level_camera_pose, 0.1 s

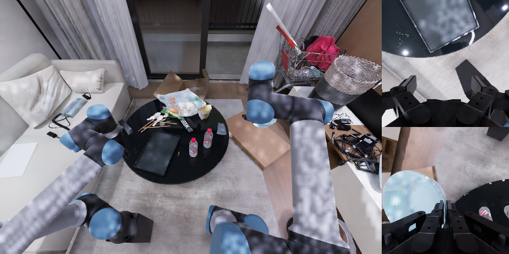R 302 522 459, 27 95 12, -88 30 -37, 4. L -374 691 390, -1 100 -4, 70 -2 -71, 85. Camera 1000, -1 78 62, 100 1 0
R575631365527595512412530463004 L406673347499600496570498429085

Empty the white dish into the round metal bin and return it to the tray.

R561641380525596516420530448000
